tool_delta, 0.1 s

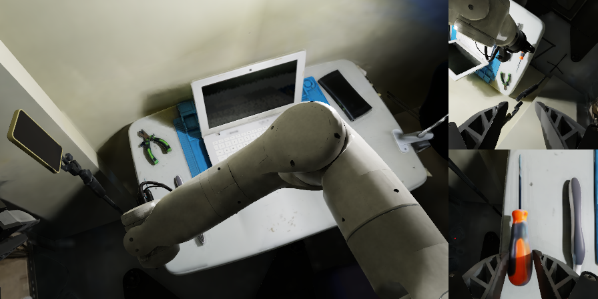R -154 826 177, -13 95 28, 91 0 41, 28. L -303 509 102, 22 89 40, -61 45 -66, 34. Camera 860, 0 91 42, 100 0 0

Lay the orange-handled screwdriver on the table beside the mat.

R500499501500500500472 L500500500500500500501
